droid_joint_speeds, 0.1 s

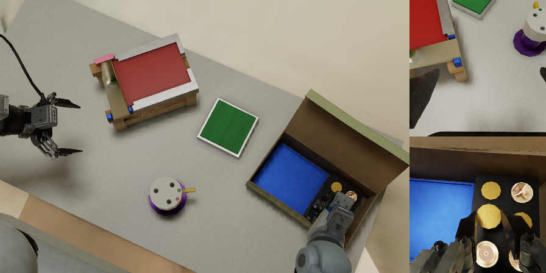R joints -50 23 -34 93 81 -3 25, 412 -393 102, 59 -2 -81, -4 -100 0, 27. L joints -40 -15 136 -114 -52 -13 1, 300 199 235, 36 -61 -70, -87 -50 0, 101. Camera 140 -180 1380, 22 10 -97, 41 -91 0

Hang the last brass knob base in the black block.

[0.00, 0.05, -0.01, -0.05, -0.02, 0.01, -0.01, 1.00, 0.00, 0.00, 0.00, 0.00, 0.00, 0.00, 0.00, 0.00]
